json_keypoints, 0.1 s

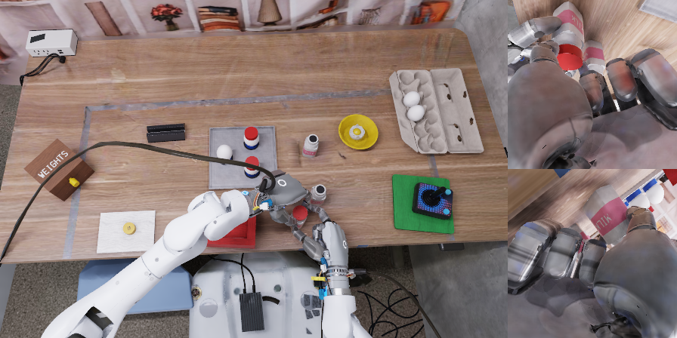R 355 -110 42, 61 65 -46, -73 68 0, 34, tips -51 -141 232, -49 -187 233, -19 -137 131, 1 -142 128, 18 -151 119. L 360 -103 83, -9 -14 -99, 84 -54 0, 34, tips -80 143 222, -81 189 223, -42 139 132, -21 145 131, -2 149 119. Camera 102 24 1036, 37 -2 -93, -6 -100 0
{"right": {"points": [282.4, -187.5, 97.7, 374.9, -128.3, 42.4, 335.2, -91.2, 42.2], "thumb": [-51.4, -141.5, 231.8], "index": [-49.2, -187.1, 232.6], "middle": [-19.0, -137.4, 131.1], "ring": [0.7, -142.0, 128.3], "little": [18.1, -150.6, 119.0]}, "left": {"points": [370.7, -86.3, 201.7, 382.2, -117.2, 83.3, 337.0, -88.3, 83.5], "thumb": [-79.5, 143.2, 221.6], "index": [-81.0, 189.5, 222.6], "middle": [-41.7, 138.6, 131.6], "ring": [-20.7, 144.7, 131.4], "little": [-1.7, 149.2, 119.3]}}

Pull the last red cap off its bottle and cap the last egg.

{"right": {"points": [281.7, -187.3, 96.1, 368.8, -123.3, 40.3, 339.7, -96.1, 40.2], "middle": [-19.0, -137.4, 131.3]}, "left": {"points": [368.3, -87.8, 213.7, 374.8, -116.1, 95.3, 339.2, -93.1, 95.5], "index": [-80.9, 189.1, 222.6], "middle": [-41.7, 138.6, 131.5]}}
